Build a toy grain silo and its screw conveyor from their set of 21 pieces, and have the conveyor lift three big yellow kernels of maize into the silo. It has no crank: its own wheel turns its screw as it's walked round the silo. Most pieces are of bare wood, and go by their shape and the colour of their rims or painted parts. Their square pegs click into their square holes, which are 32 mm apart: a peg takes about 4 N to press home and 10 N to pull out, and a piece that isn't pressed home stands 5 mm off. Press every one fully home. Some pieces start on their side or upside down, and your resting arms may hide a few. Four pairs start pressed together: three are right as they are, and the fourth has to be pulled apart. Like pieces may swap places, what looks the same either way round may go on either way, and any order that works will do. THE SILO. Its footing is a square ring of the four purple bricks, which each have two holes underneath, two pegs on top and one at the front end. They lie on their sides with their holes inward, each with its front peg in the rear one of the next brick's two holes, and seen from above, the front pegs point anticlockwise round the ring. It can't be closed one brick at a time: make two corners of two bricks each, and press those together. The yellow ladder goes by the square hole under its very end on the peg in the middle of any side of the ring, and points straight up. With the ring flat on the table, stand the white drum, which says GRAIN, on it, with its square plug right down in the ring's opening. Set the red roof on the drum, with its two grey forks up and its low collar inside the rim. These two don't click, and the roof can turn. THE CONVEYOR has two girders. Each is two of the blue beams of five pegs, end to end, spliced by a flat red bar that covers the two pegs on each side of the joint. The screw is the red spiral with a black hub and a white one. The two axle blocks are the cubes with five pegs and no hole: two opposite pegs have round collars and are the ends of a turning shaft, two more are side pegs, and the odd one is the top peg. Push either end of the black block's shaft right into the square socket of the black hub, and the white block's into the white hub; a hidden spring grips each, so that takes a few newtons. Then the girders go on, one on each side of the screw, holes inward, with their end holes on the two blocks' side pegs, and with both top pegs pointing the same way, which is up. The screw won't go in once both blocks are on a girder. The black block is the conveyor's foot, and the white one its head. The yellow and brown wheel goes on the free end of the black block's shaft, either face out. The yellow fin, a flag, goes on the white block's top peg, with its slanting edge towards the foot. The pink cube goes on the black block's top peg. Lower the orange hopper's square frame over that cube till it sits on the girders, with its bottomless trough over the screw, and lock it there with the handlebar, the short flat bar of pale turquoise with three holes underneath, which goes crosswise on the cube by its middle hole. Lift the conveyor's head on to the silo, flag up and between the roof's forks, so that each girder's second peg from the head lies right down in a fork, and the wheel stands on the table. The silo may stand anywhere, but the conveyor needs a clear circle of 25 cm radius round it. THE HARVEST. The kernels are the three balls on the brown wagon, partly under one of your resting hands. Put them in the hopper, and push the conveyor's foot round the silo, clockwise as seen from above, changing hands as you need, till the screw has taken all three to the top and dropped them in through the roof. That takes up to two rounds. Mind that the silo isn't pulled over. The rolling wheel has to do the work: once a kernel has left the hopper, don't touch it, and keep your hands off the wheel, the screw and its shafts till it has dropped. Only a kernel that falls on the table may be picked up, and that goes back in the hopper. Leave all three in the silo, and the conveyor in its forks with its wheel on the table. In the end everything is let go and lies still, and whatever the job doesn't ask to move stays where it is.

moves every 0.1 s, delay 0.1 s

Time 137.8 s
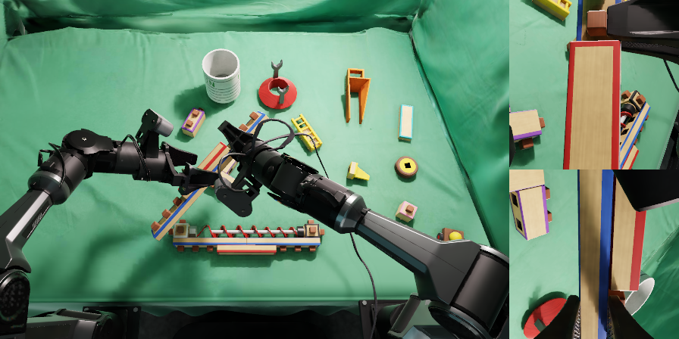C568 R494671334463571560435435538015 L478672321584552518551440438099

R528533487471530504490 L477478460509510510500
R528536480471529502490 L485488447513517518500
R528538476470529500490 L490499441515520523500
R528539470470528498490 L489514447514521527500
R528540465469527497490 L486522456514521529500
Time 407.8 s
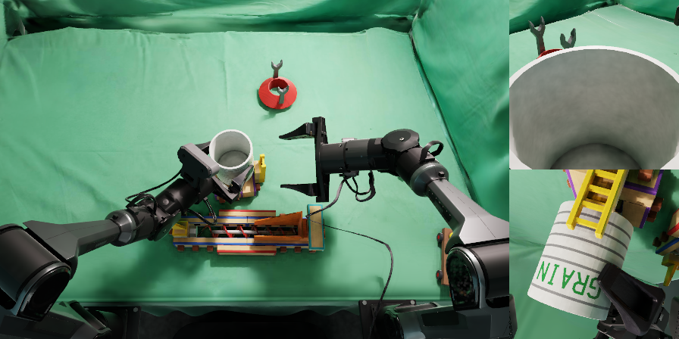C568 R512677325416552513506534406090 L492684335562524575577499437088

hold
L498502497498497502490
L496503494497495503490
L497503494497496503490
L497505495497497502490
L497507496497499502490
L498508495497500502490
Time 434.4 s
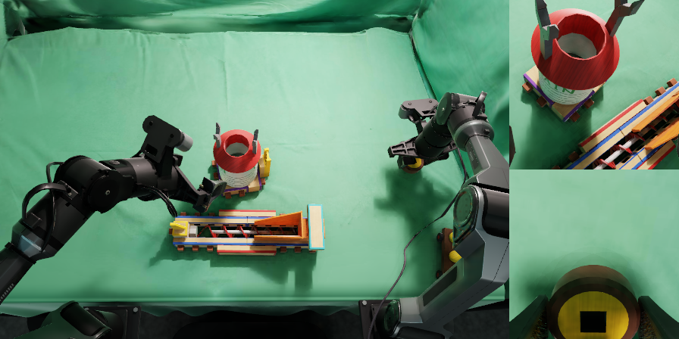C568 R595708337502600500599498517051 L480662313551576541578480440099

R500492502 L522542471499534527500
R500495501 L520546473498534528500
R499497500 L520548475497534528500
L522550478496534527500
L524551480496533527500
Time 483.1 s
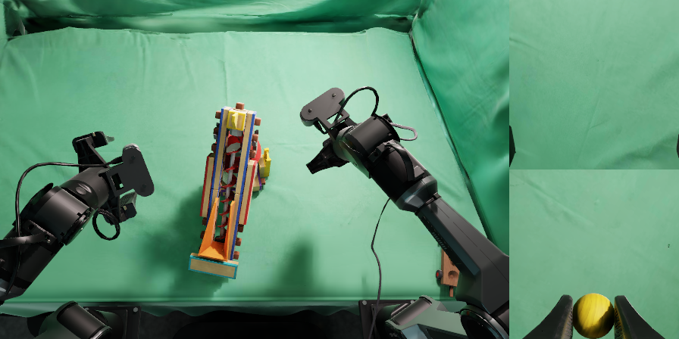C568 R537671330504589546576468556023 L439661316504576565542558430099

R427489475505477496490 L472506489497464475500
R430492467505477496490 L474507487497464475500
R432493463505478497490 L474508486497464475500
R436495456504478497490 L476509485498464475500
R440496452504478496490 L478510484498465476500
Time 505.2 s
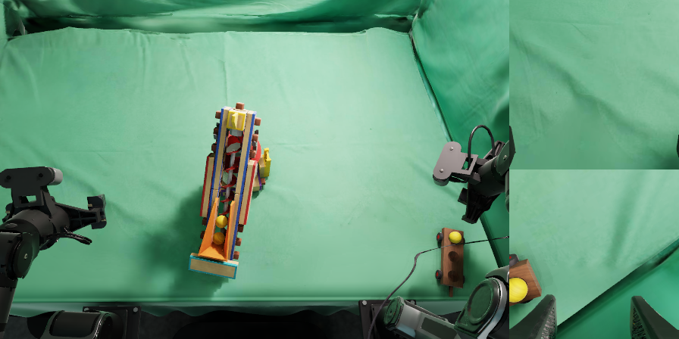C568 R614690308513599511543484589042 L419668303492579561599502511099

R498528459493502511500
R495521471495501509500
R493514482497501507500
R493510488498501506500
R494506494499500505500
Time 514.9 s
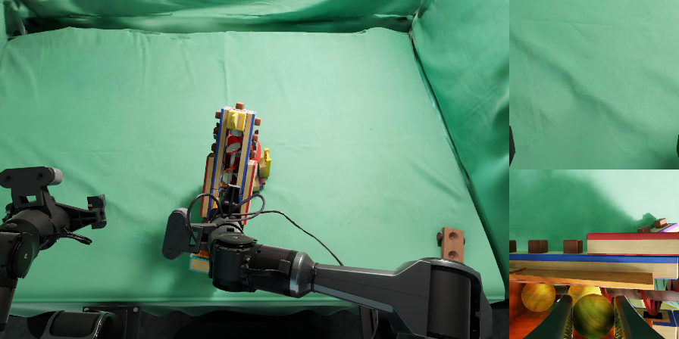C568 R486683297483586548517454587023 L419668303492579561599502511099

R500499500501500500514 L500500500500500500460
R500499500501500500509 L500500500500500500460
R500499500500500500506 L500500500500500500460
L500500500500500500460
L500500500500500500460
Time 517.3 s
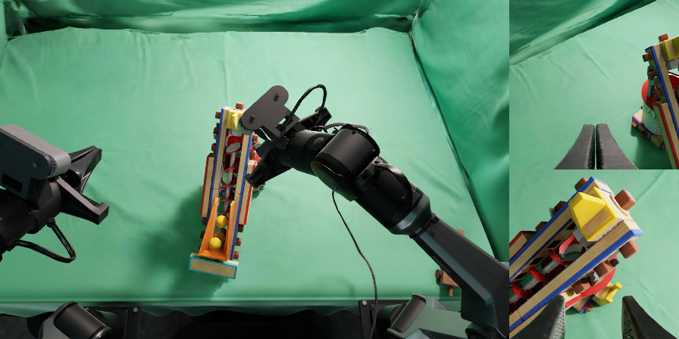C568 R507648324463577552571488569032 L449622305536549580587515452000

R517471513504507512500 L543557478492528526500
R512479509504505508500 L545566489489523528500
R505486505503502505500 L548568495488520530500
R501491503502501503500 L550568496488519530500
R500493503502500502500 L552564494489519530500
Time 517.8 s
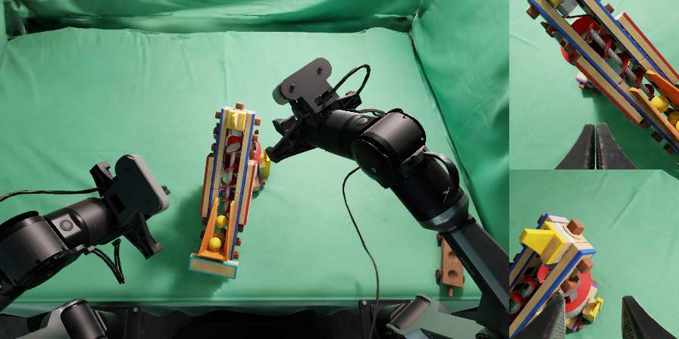C568 R513639329458571557578495563032 L472648298539575553551530419000

R499494502 L554561493491519529500
R500495502 L559554494493518525500
R499495502 L563546495496517521500
R499495502 L564541498498515516500
R500496501 L563539500499513513500
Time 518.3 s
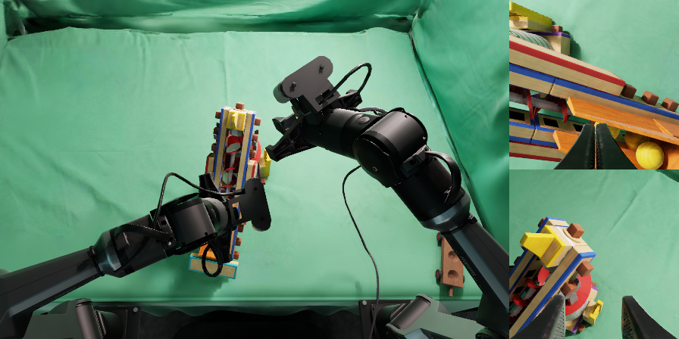C568 R513639329458570558578495563032 L494672297521592534522530407000

R500498501 L544539504501509508500
L527538506501505504500
L514532507502503501500
L509527506
L505518504
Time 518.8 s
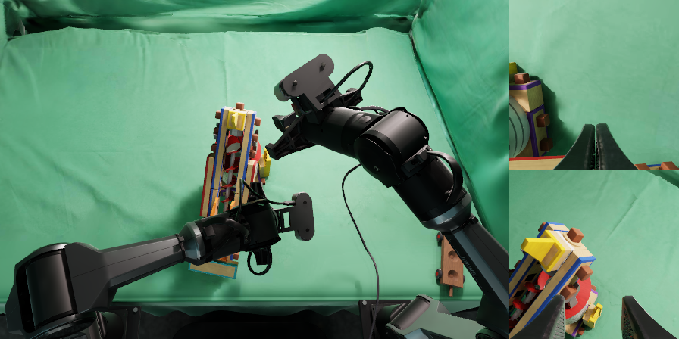C568 R513638329457569558578495563032 L509689298515594531509530405000

L503509504
L501503503
L501502503
L501502502
L501502502
L500502502
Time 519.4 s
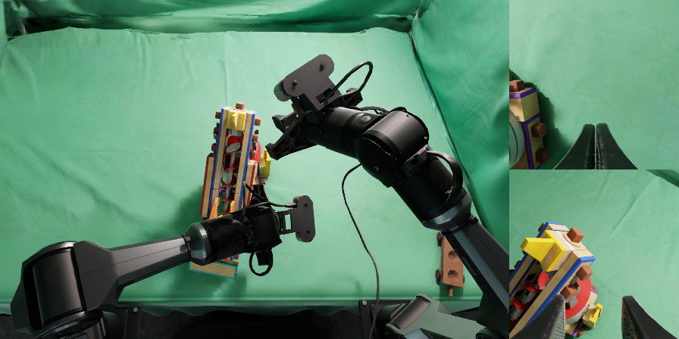C568 R513638329457569558578495563032 L509691299515594532509531405000

L500502501
hold
hold
L494500501
L488500503
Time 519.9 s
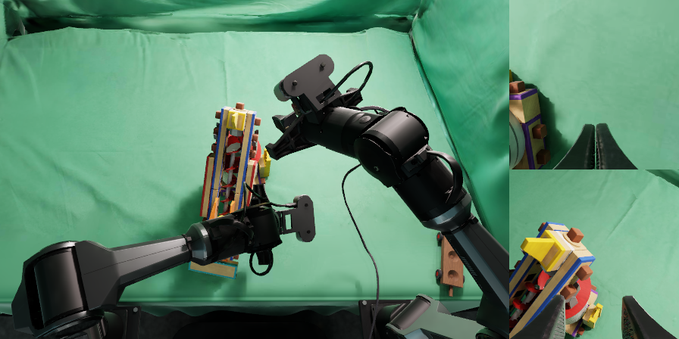C568 R513638329457569558578495563032 L509692299515593532509531405000

L481500502
L477497501
L473496499
L470496498500500499500
L466497500
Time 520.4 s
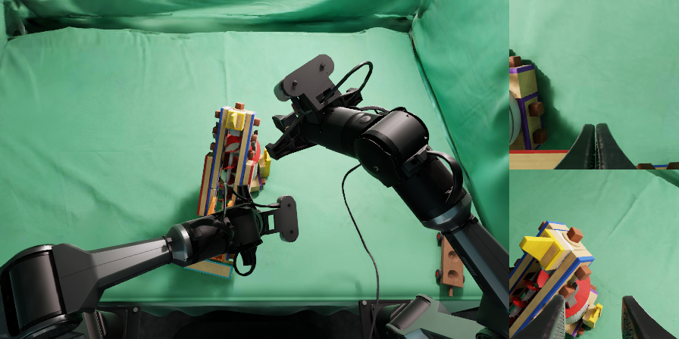C568 R513638329457569558578495563032 L501693299516593532510531405000

L463499502
L464499505500497499500
L465500506501495497500
L468500508501490489500
L470499510501485482500
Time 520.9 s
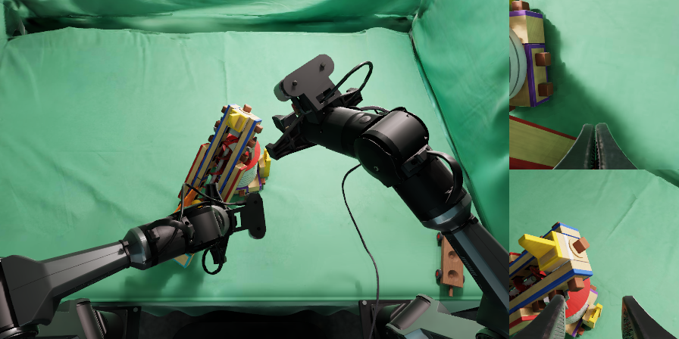C568 R513638329457569558578495563032 L487692300517593534515531406000

L473498513500481479500
L475498515498478478500
L476498517495476482500
L476497519493475485500
L477497521492474487500
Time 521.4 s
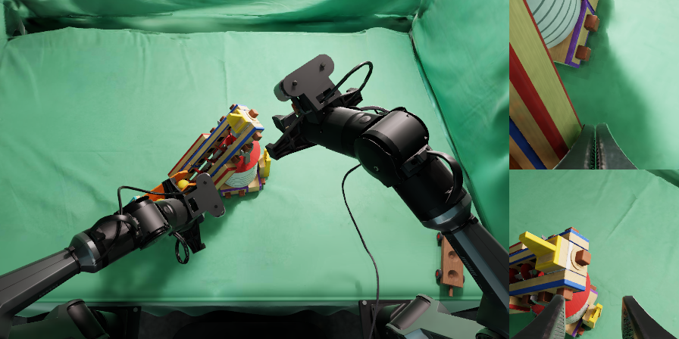C568 R513638329457569558578495563032 L475692306529587540548523415000

L477497522491474487500
L479497524491473487500
L482496526491473487500
L486495530492473487500
L488494533492472487500
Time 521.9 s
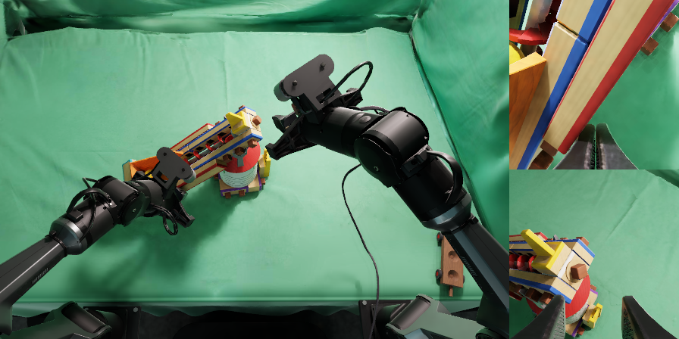C568 R513638329457569558578495563032 L464693315528587540579502439000

L490494534494479490500
L492494535496485492500
L496494534497491494500
L498494534497494495500
L501494532493491491500
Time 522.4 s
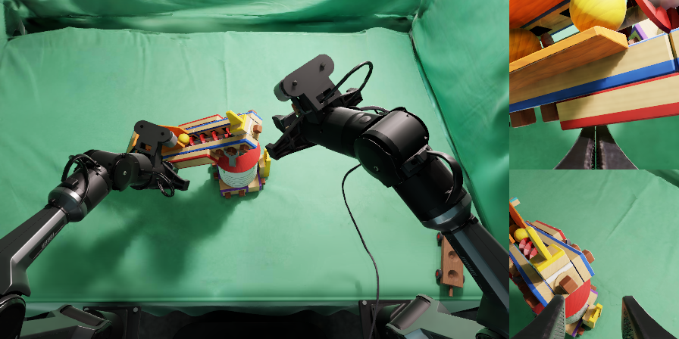C568 R513638329457569558578495563032 L459693329527587540592488463000

L502494531489487486500
L503494520491490488500
L504494510496495493500
L504494504499499497500
L504494502
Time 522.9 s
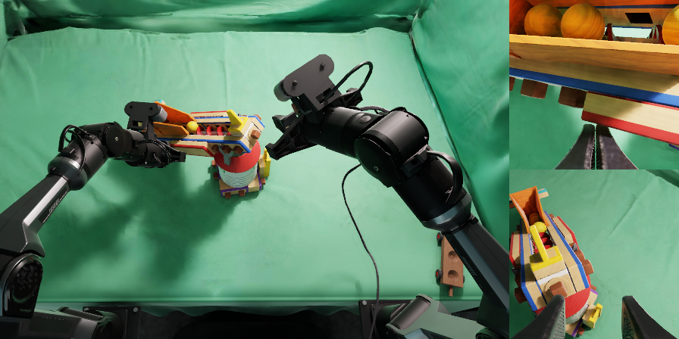C568 R513638329457569558578495563032 L457693337532588535594475478000

L504494502
L504494502
L504495502
L503496502
L502498501
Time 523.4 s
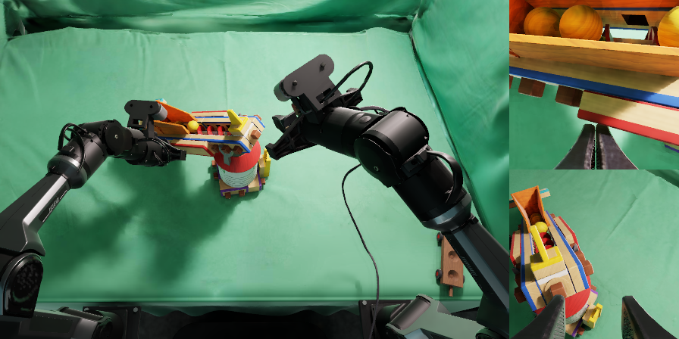C568 R513638329457569558578495563032 L458692338533588535594474478000

L502499501
L501499500
hold
L503499510495497495500
L505499520490493491500
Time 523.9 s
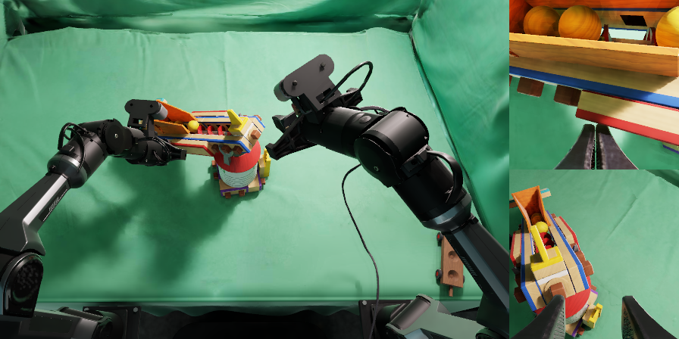C568 R513638329457569558578495563032 L458692338534588534594472479000

L507499527487495490500
L508499529486498491500
L511500527488494488500
L513501524490488484500
L515501523491483481500
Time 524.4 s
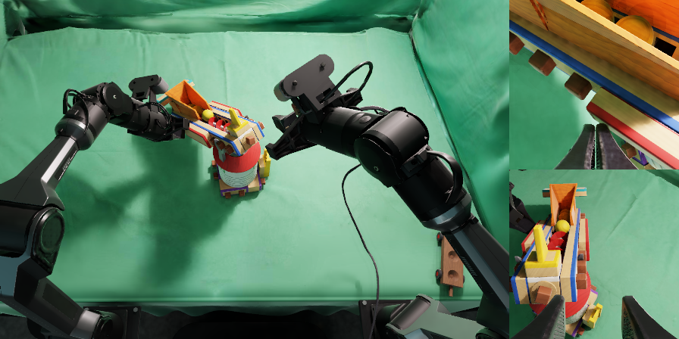C568 R513638329457569558578495563032 L462691350545586525589457489000

L517500523491480480500
L520500524493485487500
L522499525497490493500
L525499523496496493500
L528499520495500490500
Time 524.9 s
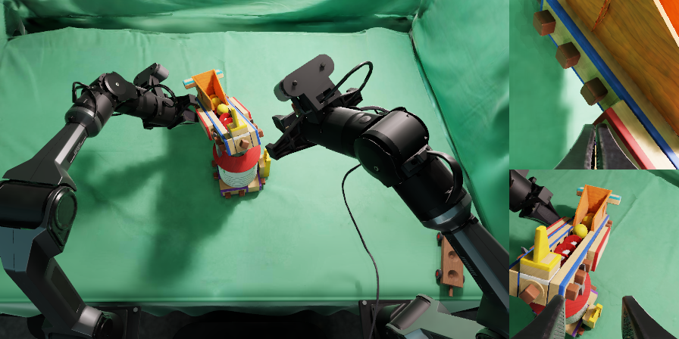C568 R513638329457569558578495563032 L469691360556578528579440509000

L530500515490503483500
L532499510485505478500
L532499505482499476500
L529500503481493476500
L529499501482489480500
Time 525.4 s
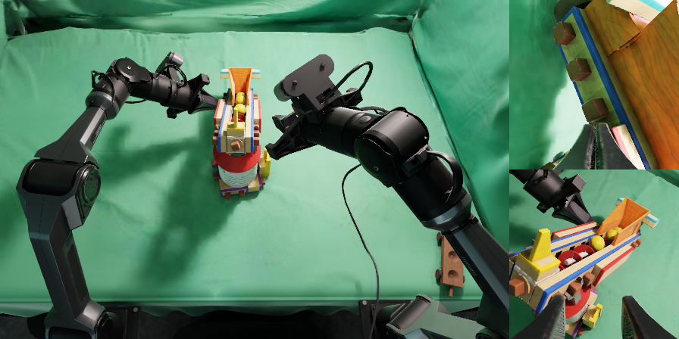C568 R513638329457569558578495563032 L483691370576562520558422521000

L530499501483489483500
L533499498489493489500
L536501496493496494500
L537502492496498498500
L538502490
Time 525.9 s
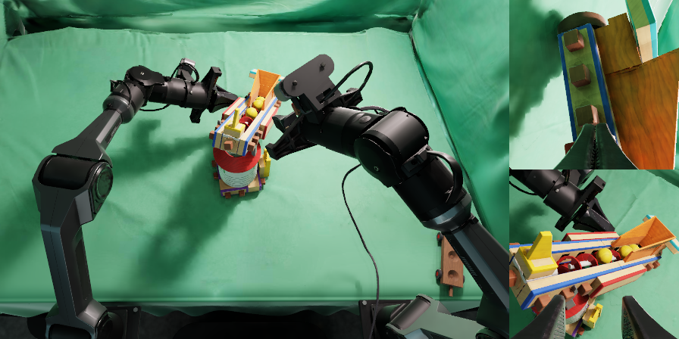C568 R513638329457569558578495563032 L495691371582552523542417537000

L537501487498503500500
L537501485498506500500
L534501482498514500500
L531502480498520501500
L522503479498520501500
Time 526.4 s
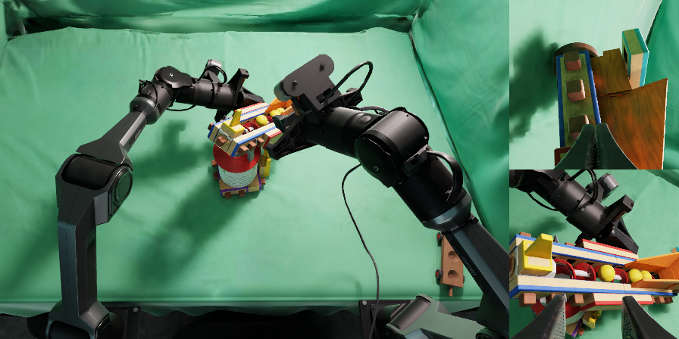C568 R513638329457569558578495563032 L508690370584551518543416533000

L516504479497517502500
L509504482497511502500
L505505485497507502500
L503505487497505502500
L502505488497505502500
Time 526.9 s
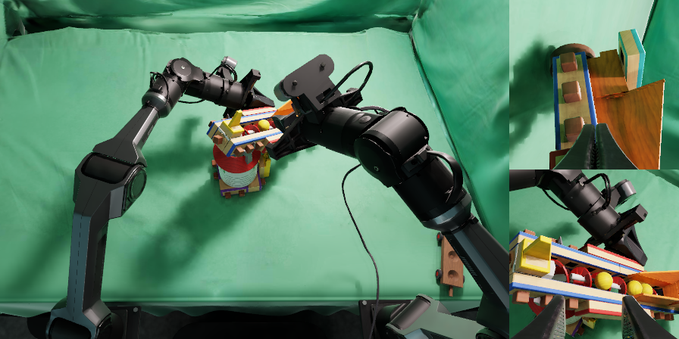C568 R513638329457569558578495563032 L513690367586551506547416527000

L502505488497504502500
L502505488497504502500
L502504490498504501500
L502504490498503501500
L502503493
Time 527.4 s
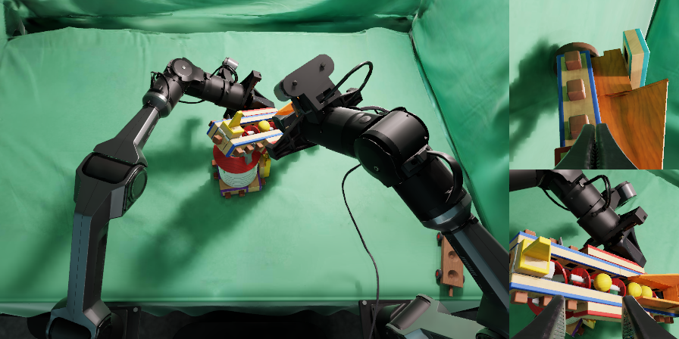C568 R513638329457569558578495563032 L513690366586551503549417527000

L501502497
L499499501
L498499502
L498499502
L499499502
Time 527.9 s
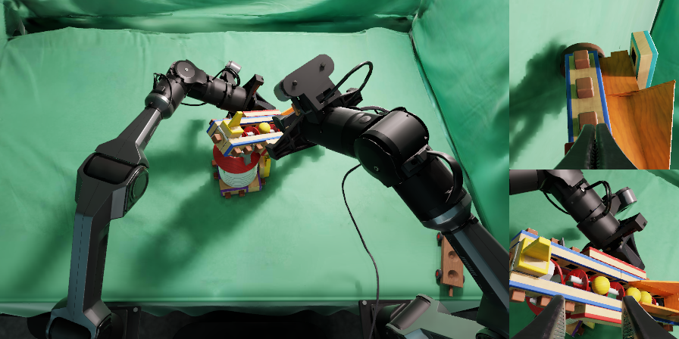C568 R513638329457569558578495563032 L514691364585552501550418528000

L499499502
L499499502
L499499502
L499499502
L499499502
L499499502
R500500500500500500468 L488494507501500500540
R500500500500500500468 L478490513501500500540
R500500500500500500484 L470474515507498502540
L467458516512495505540
L472441501519498510540
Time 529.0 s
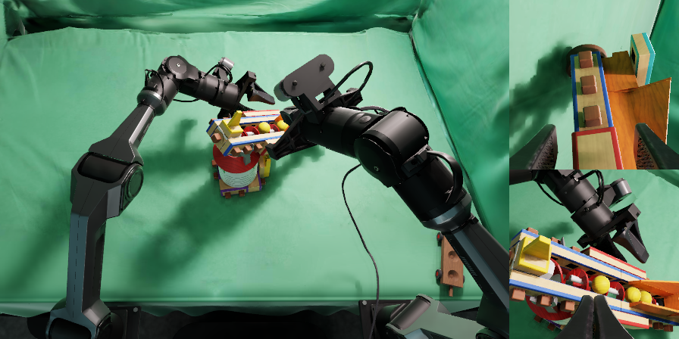C568 R513638329457569558578495563000 L506686367584554504552418524063

L480432485523501513528
R506490491 L483433472524503516511
R512480483 L483436467525503517500
R512488498496500498500 L478441465524502517500
R508501518493501496500 L473444465524500517500
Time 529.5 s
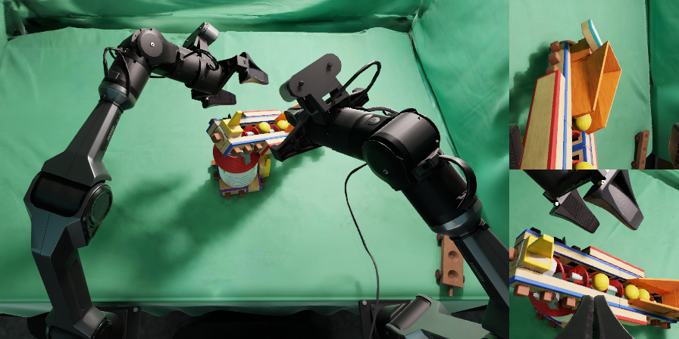C568 R515634327457568559578495562000 L499659357572566519568427496090

R502524541490500494500 L467449463523499517500
R498543554487499493500 L462452462523498517500
R500553559487499494500 L456457461523496517500
R503555558488499496500 L452460461523495516500
R507555555489499497500 L448467461523494515500
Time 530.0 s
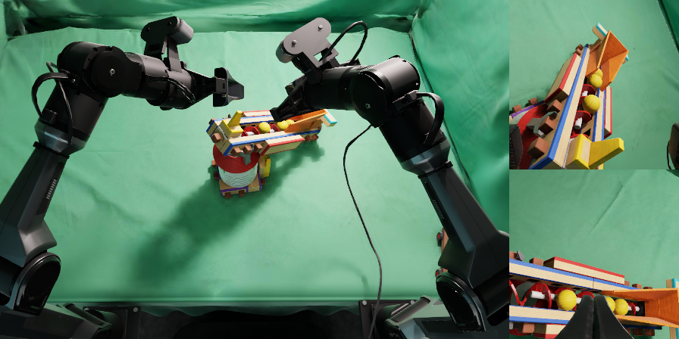C568 R516644346462577551579498562000 L484636339554573542584452474090

R510555553489499498500 L445471462523493514500
R514556550490499499500 L442477464523493513500
R518558547490499500500 L441480465523492513500
R518559540491500501500 L442486468522493512500
R516558535492500501500 L443491470521493510500
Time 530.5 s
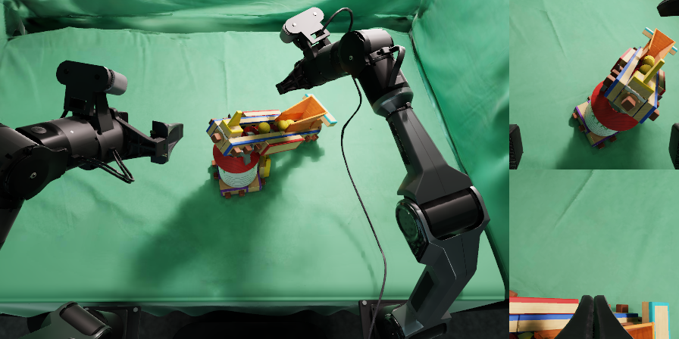C568 R521667368464584540579504561000 L461626319534567565594482470090

R506552525494499501500 L452495477518494508500
R497545518 L461497483516495506500
R492534511 L474498491512496504500
R491527507 L483499495509497502500
R493519502 L493496500506498500500
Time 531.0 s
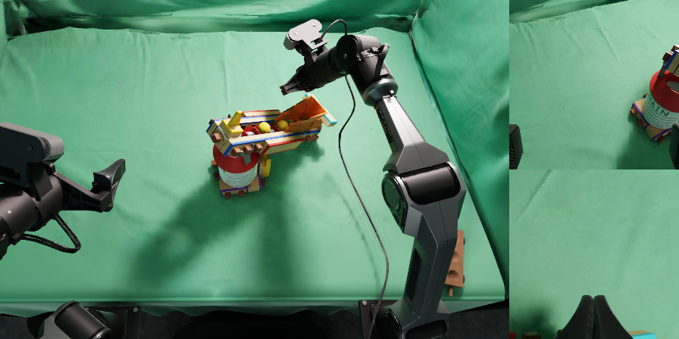C568 R524686378464586536579508560000 L441625306521556580597501474090

R495514499 L499495503504499499500
R496509497 L502495505503500498500
R496508497 L503495505503500498500
R496508496 L504494505503500498500
R496508496 L503494505502500498500
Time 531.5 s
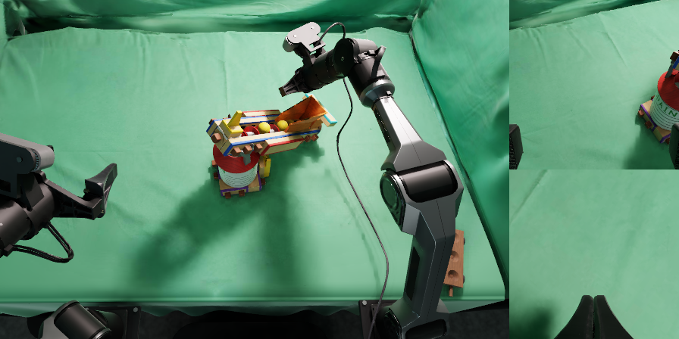C568 R523688378464586536579508560000 L440625306521554581597502475090

R496507497 L502495504
R497505498 L502497503
R499503499 L502498503
L501498502
hold
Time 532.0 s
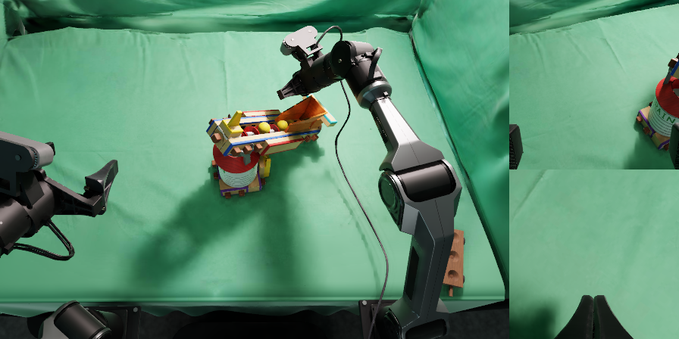C568 R522690377463586534579509561000 L441624307521553582597500475090

hold
hold
hold
R503500495
R506500490
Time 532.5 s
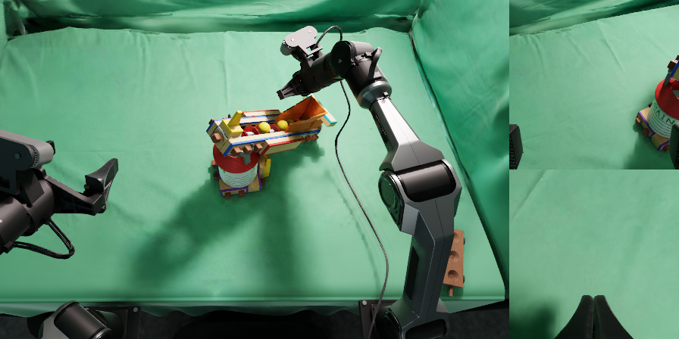C568 R522690377463587534579509561000 L441624307521552582597500475090

R512499484499504501500
R517494481499508503500
R525493475496514506500
R530496469493519508500
R530499463490517504500
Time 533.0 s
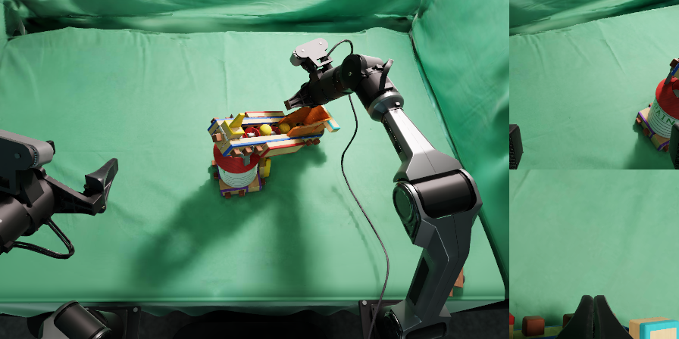C568 R528691369463587534583514554000 L441624307521552582597500475090

R528500460490513498500
R524501457489507493500
R522501453487503489500
R519502450490500491500
R516503448493500494500
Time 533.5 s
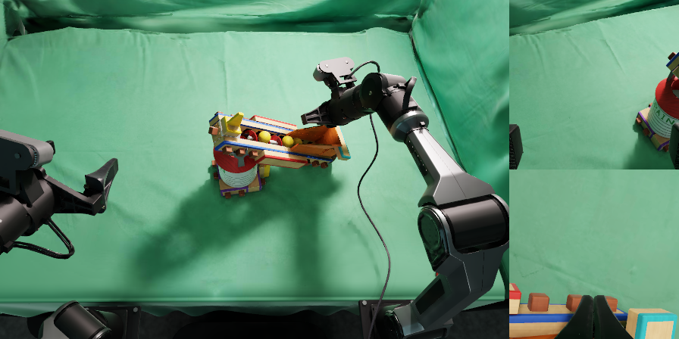C568 R538690354471591529591516538000 L441624307521552582597500475090

R511504447495499496500
R507504449497499497500
R503504450498499498500
R500504450
R495504451499495497500
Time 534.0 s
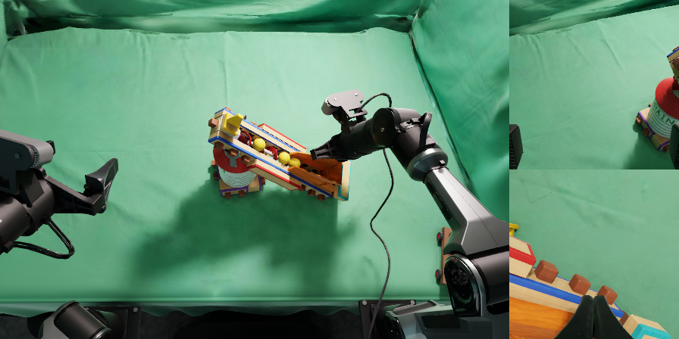C568 R542690333474593525591515539000 L441624307521552582597500475090

R492504451500491496500
R488504453502485494500
R485503454504480493500
R482503457505477492500
R480502458506476492500
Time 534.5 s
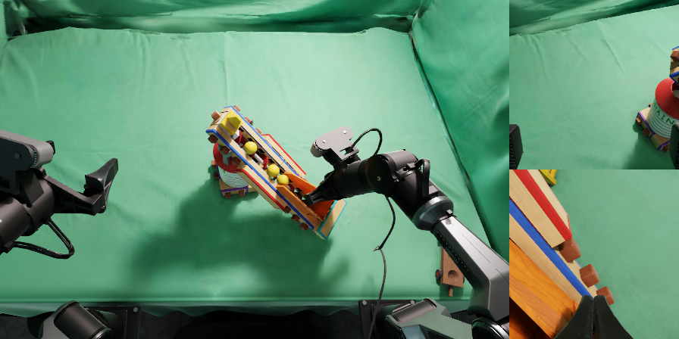C568 R536690312474593524582508557000 L441624307521552582597500475090

R477502461506476492500
R474501463506476493500
R471500467502484497500
R469500469497491500500
R480500480497497501500
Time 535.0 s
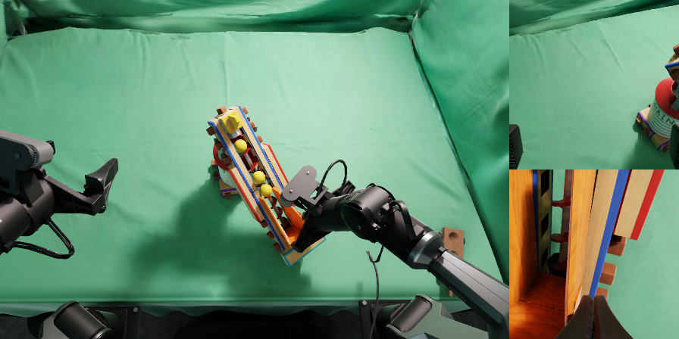C568 R525691297472594521561501579000 L441624307521552582597500475090

R491499491
R498499498
hold
hold
R487499492499497500500
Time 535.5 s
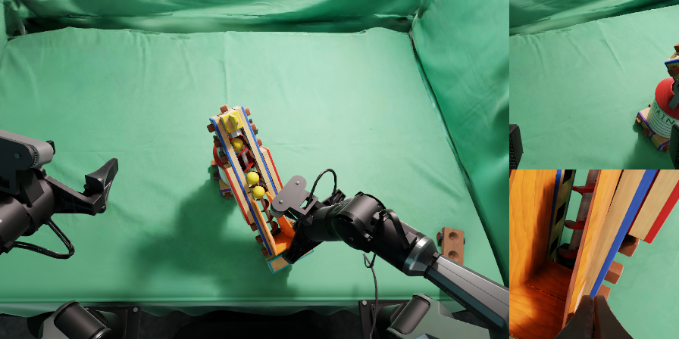C568 R523691294471594519561502579000 L441624307521552582597500475090

R473499484498494501500
R463499481501486499500
R459499482505480498500
R456498486509476497500
R455497490510475497500
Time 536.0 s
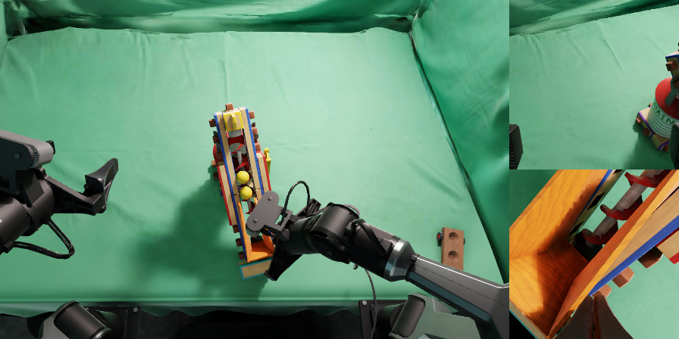C568 R511691287470594515547501588000 L441624307521552582597500475090

R453497495510474497500
R452496498510475497500
R452496502507483498500
R453496505505491499500
R455497509503496500500
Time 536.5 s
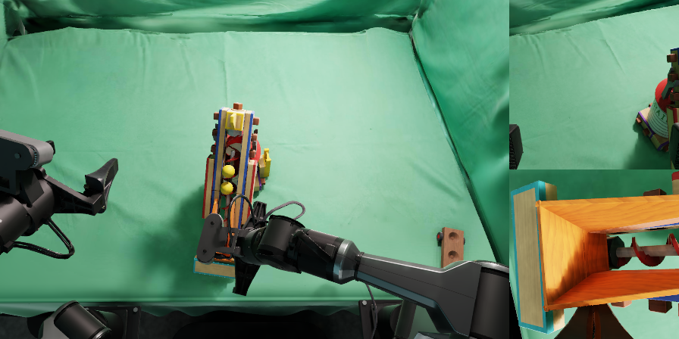C568 R489691284469594515516490598000 L441624307521552582597500475090

R456496511
R456496515
R457495517
R459495521
R461495524
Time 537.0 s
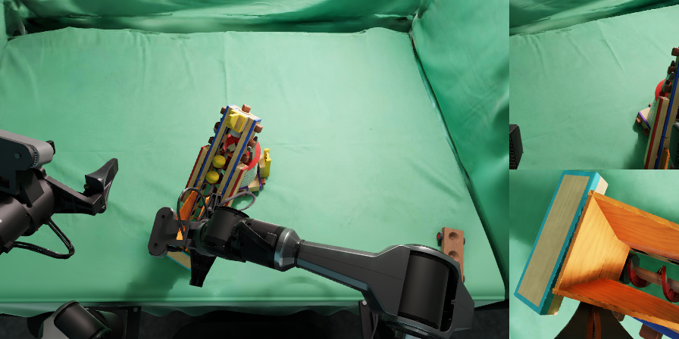C568 R470691289469594515515489598000 L441624307521552582597500475090

R463495528
R466495531502500501500
R469495536508501504500
R471494539513502507500
R473493543517502509500
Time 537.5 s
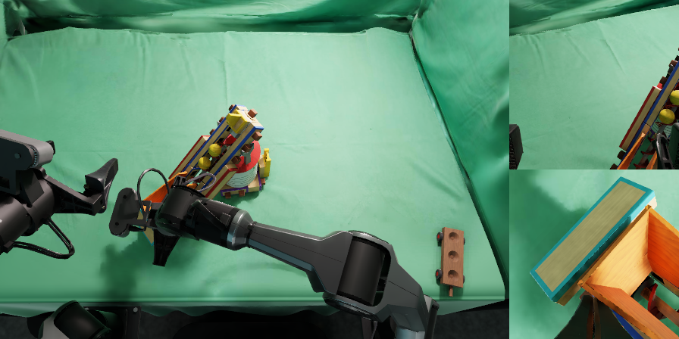C568 R456691298467593518515486598000 L441624307521552582597500475090

R473492548519502511500
R477491549518502513500
R480490550516502515500
R485490543512501513500
R491491535510501510500
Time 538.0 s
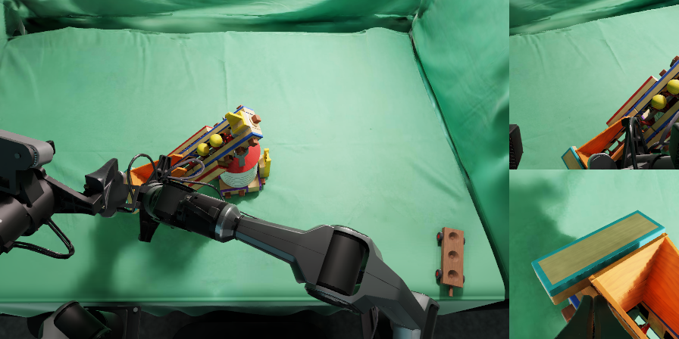C568 R444691315453580537520468593000 L441624307521552582597500475090

R496493522506500505500
R499493514504500503500
R500494509503500502500
R501494508503501502500
R501494508503501502500
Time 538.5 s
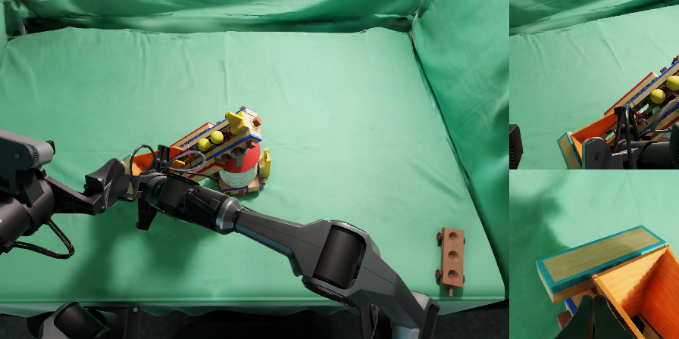C568 R443691319450577540521466592000 L441624307521552582597500475090

R501494508
R501495507
R501496505
R501496503
R501497501
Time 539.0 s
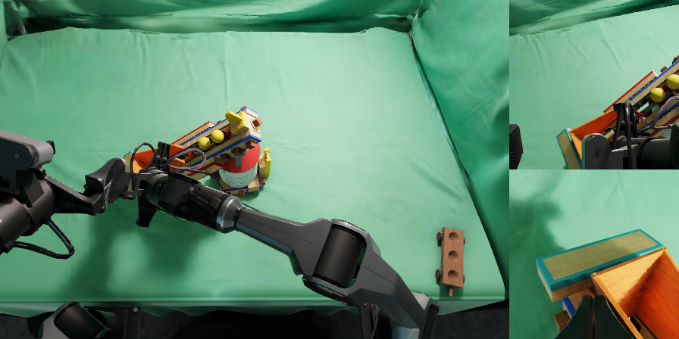C568 R443690321449575542522464591000 L441624307521552582597500475090

R501497501
R501498500
R500498500
hold
hold
